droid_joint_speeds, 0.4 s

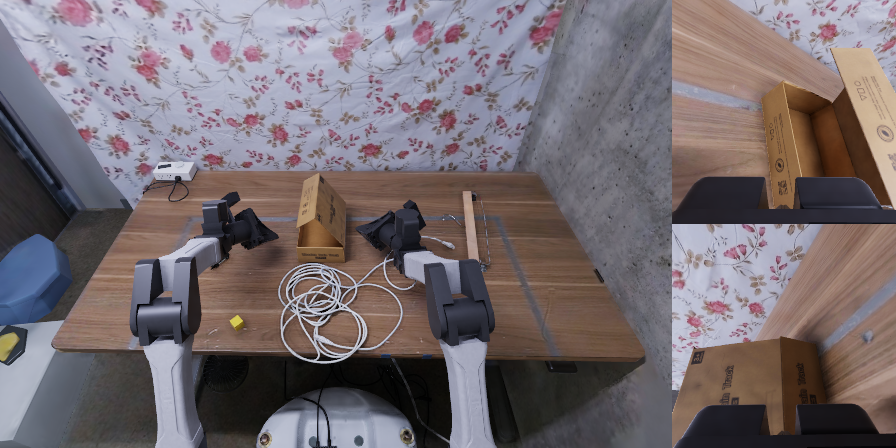R joints 8 137 93 26 -21 62, 611 -60 88, 83 48 -28, -4 -45 -89, 0. L joints 5 130 94 4 38 -27, 577 182 88, 72 -55 -42, -17 -72 67, 0. Camera -100 -29 837, 70 3 -71, 3 -100 -2

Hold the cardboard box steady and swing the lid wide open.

[0.00, 0.00, 0.01, 0.00, 0.01, 0.02, 0.98, 0.00, 0.00, 0.00, 0.00, 0.00, 0.00, 1.00]
